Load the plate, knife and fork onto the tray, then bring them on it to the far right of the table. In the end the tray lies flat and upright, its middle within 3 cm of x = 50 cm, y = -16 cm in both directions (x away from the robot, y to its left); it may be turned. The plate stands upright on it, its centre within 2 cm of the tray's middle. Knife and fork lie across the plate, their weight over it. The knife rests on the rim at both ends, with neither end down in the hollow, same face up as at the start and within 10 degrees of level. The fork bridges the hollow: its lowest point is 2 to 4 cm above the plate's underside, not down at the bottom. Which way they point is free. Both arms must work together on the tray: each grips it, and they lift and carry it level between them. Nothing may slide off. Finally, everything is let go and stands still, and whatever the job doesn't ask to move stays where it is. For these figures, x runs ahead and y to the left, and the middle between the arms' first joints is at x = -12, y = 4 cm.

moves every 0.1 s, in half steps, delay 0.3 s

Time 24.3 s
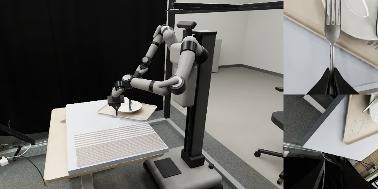C520 R477631649451584477466457416023e545519682 L461636555496592540599498514007e546578503

L525492630501506503494e470528559
L519508600503506503494e481530551
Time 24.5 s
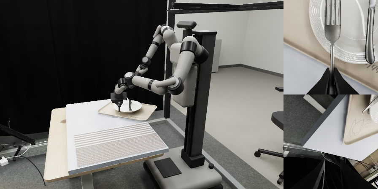C520 R477631649451584477466457416023e545519682 L464636568496592540599498513007e544580507

L516524578504506501494
L508532537
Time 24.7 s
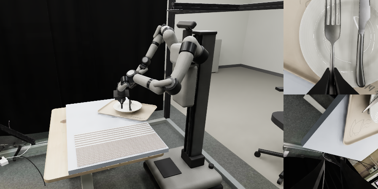C520 R477631649451584477466457416023e545519682 L467636580497592539599499511007e541582512

L502532511
L497514503
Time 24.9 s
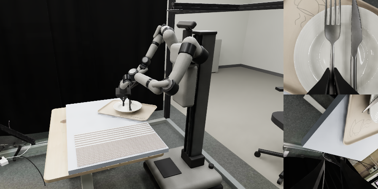C520 R477631649451584477466457416023e545519682 L469636591497591541600500509007e539585517

L496502505
L495496507
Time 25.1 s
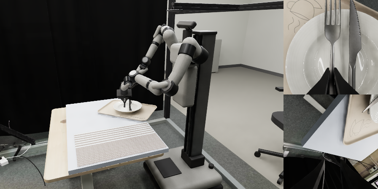C520 R477631649451584477466457416023e545519682 L470640593498591541600499509007e539586519

L496496505
L497498503
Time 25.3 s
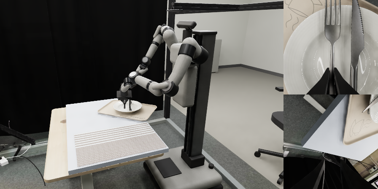C520 R477631649451584477466457416023e545519682 L470642592498591541600498509007e539587519

L497498503
hold
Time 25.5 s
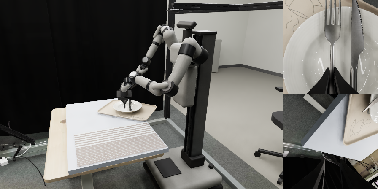C520 R477631649451584477466457416023e545519682 L470642593497591541600499509007e539587519

hold
hold
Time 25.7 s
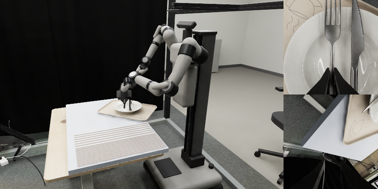C520 R477631649451584477466457416023e545519682 L470642593497591541600499509007e539587519

hold
L501510498
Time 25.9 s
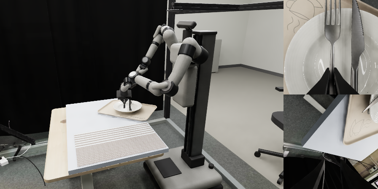C520 R477631649451584477466457416023e545519682 L469642593497591541600499509007e539587520

L501520498
L503526497
L503524499
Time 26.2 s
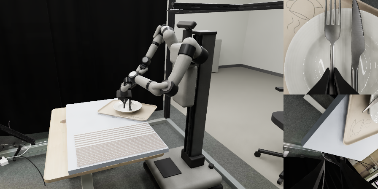C520 R477631649451584477466457416023e545519682 L469642593497591541600500509007e539587520

L502514501
L502506501
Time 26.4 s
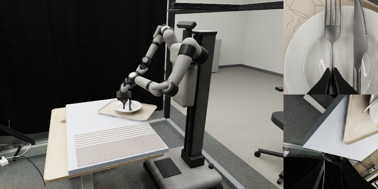C520 R477631649451584477466457416023e545519682 L469644593497591541600500509007e539588520

hold
hold
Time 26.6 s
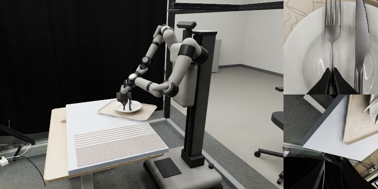C520 R477631649451584477466457416023e545519682 L469646593497591541600500509007e540588520

L502502501500500500518
L502502501500500500518
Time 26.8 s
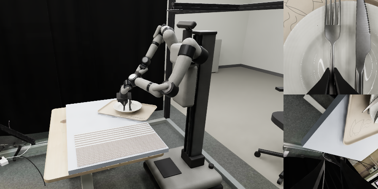C520 R477631649451584477466457416023e545519682 L469646593497591541600500509007e540589520

L502502501500500500515
hold
hold
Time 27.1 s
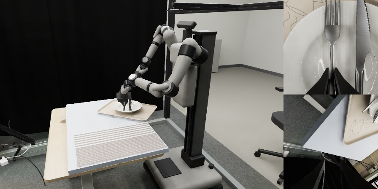C520 R477631649451584477466457416023e545519682 L469646593497591541600500509015e540589520

hold
hold
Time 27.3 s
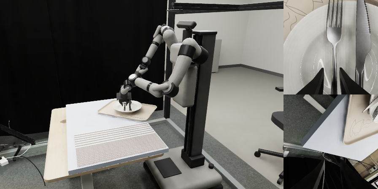C520 R477631649451584477466457416023e545519682 L469646593497591541600500509023e540589520

R503504492502500501500 L502480501507494498500
R505508487503500499500 L500460500514488497500
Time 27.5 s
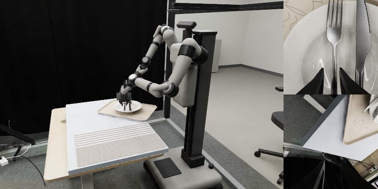C520 R477631649451584477466457416023e545519682 L469646593497591541600500509023e540589520

R508514479507500498500 L494438481526476493500
R511518464507498498500 L492434459536466488500
R520524452508498496500 L488466417540460485500
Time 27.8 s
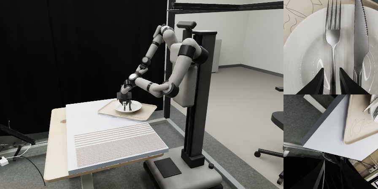C520 R477631649450584478466458416023e545519682 L469644594496590543599500510023e541589520

R523530449508500495500 L485502390542462483500
R523530442510498495500 L488522393529452489500
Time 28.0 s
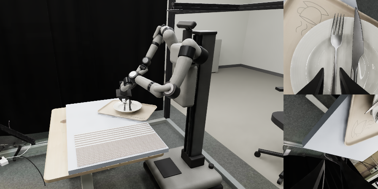C520 R477633646451585481466461415023e544521682 L467634591492583555597495522023e544592517

R523530442510498495500 L493520419518444496500
R521528448508498495500 L497510450516442502500
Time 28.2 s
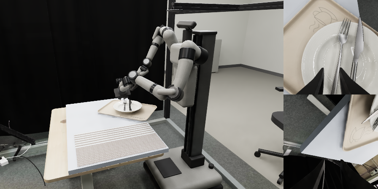C520 R479635643452586483465463414023e542522682 L465631583488577563594489531023e549595515

R519526454508500496500 L492510442514440503500
R516520461507500498500 L494522457515442501500
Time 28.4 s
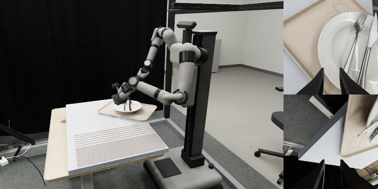C520 R481638638453587486465467412023e539524682 L463634571477572565587484547023e556600514

R517518464506498496500 L497528478516446502500
R514514473 L500536494514450503500
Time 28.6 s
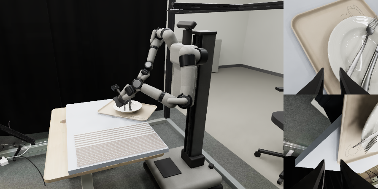C520 R482640633454588489465471411023e535527682 L461635565463569562575483564023e562606517

R511512476503500499500 L503540499512452502500
R510510484 L502532505510466502500
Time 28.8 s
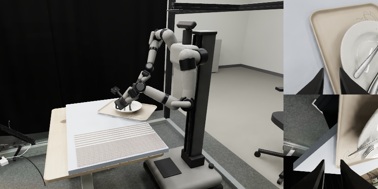C520 R484642630455589491465473410023e532529681 L460637561450565557562481577023e568612524

R507506486 L501520504506478500500
R505504493 L498504499502490501500
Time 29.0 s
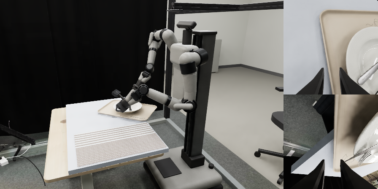C520 R485643627456589492465475410023e531531681 L460641561440563550548478585023e572617533

R503502497
hold
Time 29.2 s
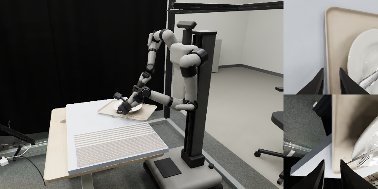C520 R485644626456589493465475410023e529532680 L461644562435562545538476589023e575620540

L499498497
L497496497
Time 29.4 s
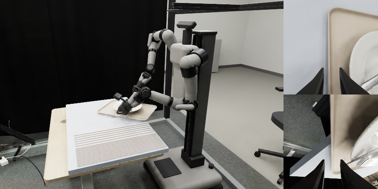C520 R485644626456589493465475410023e529532680 L461645562434561543536475590023e576620542

hold
R499514496 L500510500
R497528490501498498500 L501524498502498501500
R497538486 L504536499
R489540494 L508544503
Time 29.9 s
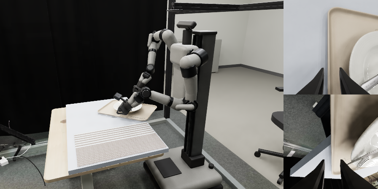C520 R486645625456590493464475410023e528533680 L461644562434561543536476590023e576620542

R493534495 L503534503
R495526496 L502528501
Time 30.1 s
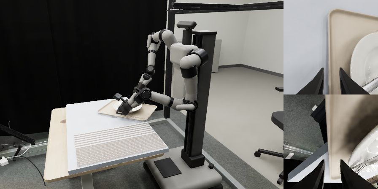C520 R487648623457590491465475410023e526535679 L460646562433560543536475590023e577621543

R494512500 L501516498
R491504501 L501510496
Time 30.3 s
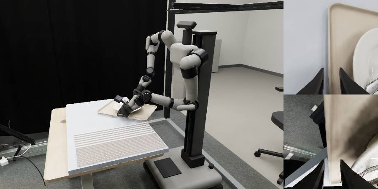C520 R486651622457590492466475409023e524538678 L461650562433560544536475590023e578621544

R492500504 L499504496
R492500504 L499504496
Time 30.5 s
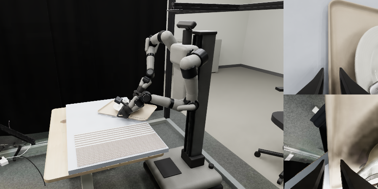C520 R486654621458590492466476409023e522540678 L461652563433560544536475590023e578621544

R492500504 L501504498
R492500504
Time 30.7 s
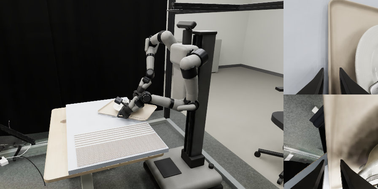C520 R486654621458590492466476409023e522541678 L461652563433560544536475590023e578621544

R496500505
R497500503
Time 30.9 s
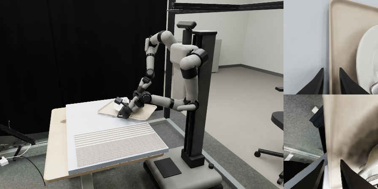C520 R486654621458590492466476409023e522541678 L461652562433560543535475590023e578621544

hold
hold
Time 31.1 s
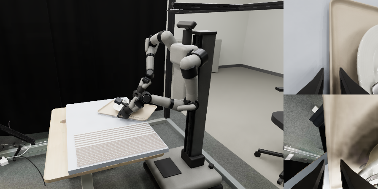C520 R486654622458590492465476409023e522541678 L461652562433560543535475590023e578621544

hold
hold
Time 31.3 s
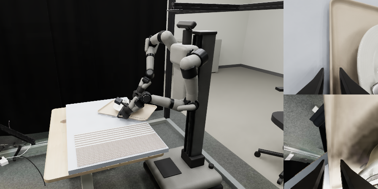C520 R486654622458590492465476409023e522541678 L461652562433560543535475590023e578621544

R500500500500500500477 L500500500498500499477
R500500500500500500477 L500500500498500499477
R500500500500500500489 L500500500500500500489
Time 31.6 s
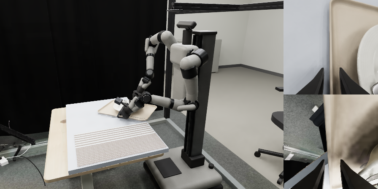C520 R485654622457590492465476409023e522541678 L461652562433560543535475590023e578621544

R501500498500500500493 L500500500500500500494
R501500498500500500493 L501500503500500500494
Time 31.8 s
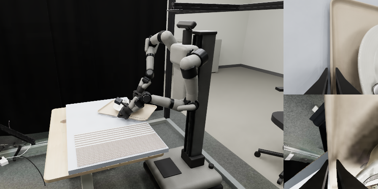C520 R485654622457590492465476410008e522541678 L461652562433561542535475590007e578621544

R500500500500500500493 L501500503500500500494
hold
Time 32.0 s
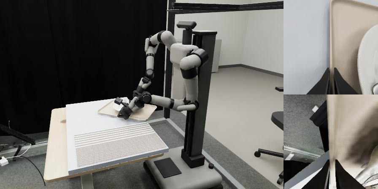C520 R485654622457590492465476410008e522541678 L461652562433561542535475590007e578621544

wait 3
R500482500 L500482500
R500464500 L500464500
R493444502 L492442499
R482430498 L480424497
R441440491501494504493 L452428485500496506494
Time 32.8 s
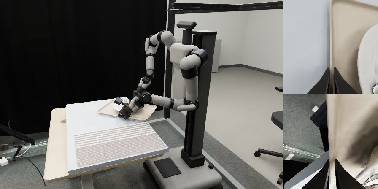C520 R486653622458590492465476409008e523540678 L462652562434562542534475590007e578621544

R408456490501488504493 L433440480499490508494
R391474484501484504494 L421462478500486506494
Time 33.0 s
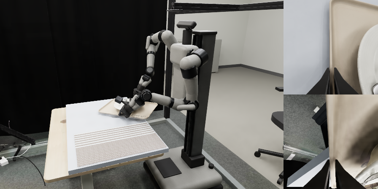C520 R486649623459591493465477409008e525536679 L463649562435563542533474590007e577621544

R389486483501484504494 L417474476501486504494
R386490480499484504494 L413476477501486504494
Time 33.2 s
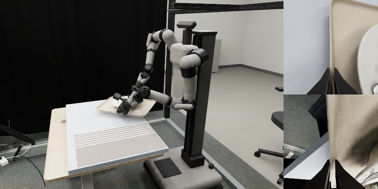C520 R478643621459591491468477408008e526533679 L457643560433562540531474592007e571620545

R384488479499486504494 L411472476500486506494
R385490477499486504494 L410470478499486508494
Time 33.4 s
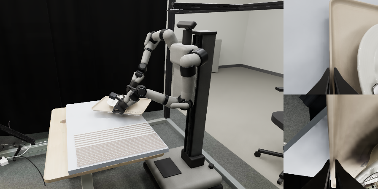C520 R468643620460591490473477406008e523534677 L450643558431563537526474593007e565618547

R389492477499486502494 L413472477500488506494
R389492477499486502494 L412474479500488506494
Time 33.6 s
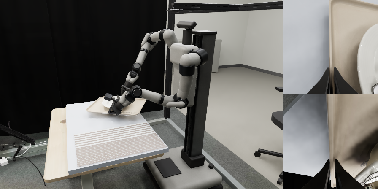C520 R460642619460591488477477405007e519535675 L444643556430563534522474594007e560617548

R387490476499484504494 L410470478499486508494
R386490475499484504494 L409466480499486508494
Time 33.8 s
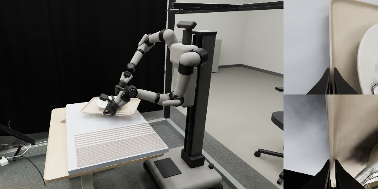C520 R449642618460591486481477404007e515538672 L437644554428563530517474595007e554614550

R387490476499484502494 L411468480500488506494
R396494475499486502494 L418470481500488506494
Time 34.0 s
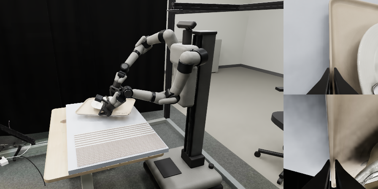C520 R439643616461591484486477404007e510542668 L429644552427563527512474596007e548610552

R406498478499488504494 L423470485497488508494
R440516484499492502494 L445490493498494506494
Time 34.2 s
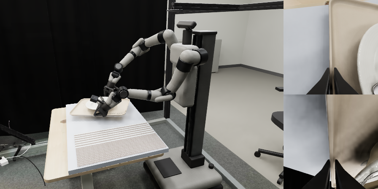C520 R428643614462591482491477403007e505546663 L422644550425563523507474596007e541606553

R470534489 L465506498498500506494e468462476
R490536492 L478512501e482476472
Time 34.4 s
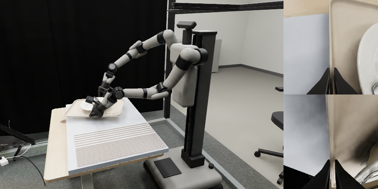C520 R418643612463590480496477403007e500551656 L415645547424562519503473596007e535600553

R498530495 L484504498
R496514494 L484492496498500506494
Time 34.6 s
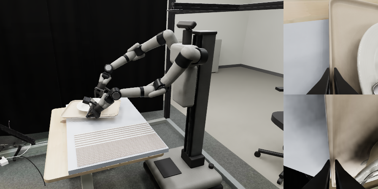C520 R412645612462590479498476403007e497555650 L412647547424562517500474597007e531595553

R492506497 L484488496500500506494
R492508497 L485492499
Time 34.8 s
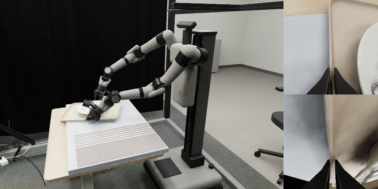C520 R413650612463591479498477403007e496558648 L412651547424563517501475597007e529594550

R494512498 L487494500
R498514499 L491500501
